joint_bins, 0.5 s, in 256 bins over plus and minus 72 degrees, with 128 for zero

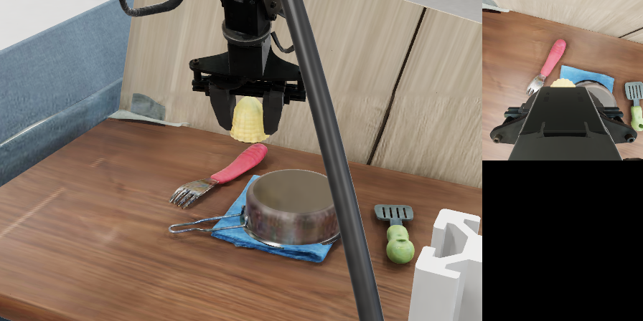R joints 1 18 2 7 50 -16, 411 25 95, 32 10 -94, 23 -97 -2, 28. Camera -159 -219 377, 81 36 -47, 41 -91 0

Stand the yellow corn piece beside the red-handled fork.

146 152 110 119 118 151 0
